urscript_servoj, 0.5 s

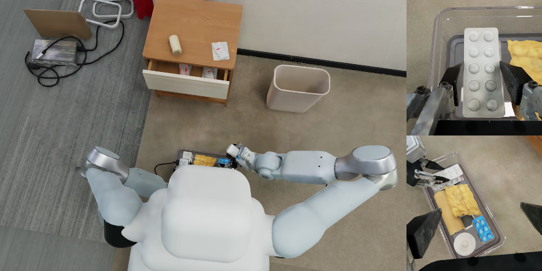R joints 21 37 -108 118 65 -10 15, 332 -67 235, 29 53 -80, 90 -43 4, 94. L joints 25 -56 89 -93 -82 -29 -61, 322 116 55, 66 -3 -75, -5 -100 0, 43. Camera -5 9 1549, 30 2 -95, 10 -100 1
servoj([0.3728, 0.6539, -1.8815, 2.0589, 1.1394, -0.1670, 0.2534]) # right
rq_move(20) # right
servoj([0.4425, -0.9762, 1.5450, -1.6267, -1.4334, -0.5048, -1.0696]) # left
rq_move(147) # left

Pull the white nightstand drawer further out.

rq_move(21) # right
servoj([0.4723, -0.9426, 1.4949, -1.6889, -1.3894, -0.4669, -1.1143]) # left
rq_move(109) # left
